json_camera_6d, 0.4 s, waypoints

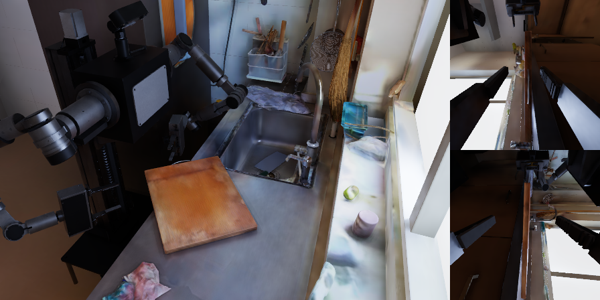R -371 158 1196, 80 -27 54, 6 -85 -52, 92. L -218 14 1401, -9 57 -82, 0 82 57, 49. Camera 822, 0 -83 -56
{"right": {"position": [-0.371, 0.158, 1.196], "rotation": [-0.602, -0.449, 0.660, 0.065, -0.852, -0.520], "gripper": 0.092}, "left": {"position": [-0.218, 0.014, 1.401], "rotation": [-0.996, -0.055, 0.076, -0.001, 0.819, 0.574], "gripper": 0.049}}

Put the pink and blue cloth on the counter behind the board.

{"right": {"position": [-0.431, 0.237, 1.123], "rotation": [-0.765, -0.149, 0.626, 0.081, -0.987, -0.136], "gripper": 0.092}, "left": {"position": [-0.218, 0.014, 1.401], "rotation": [-0.996, -0.054, 0.077, 0.000, 0.820, 0.573], "gripper": 0.050}}
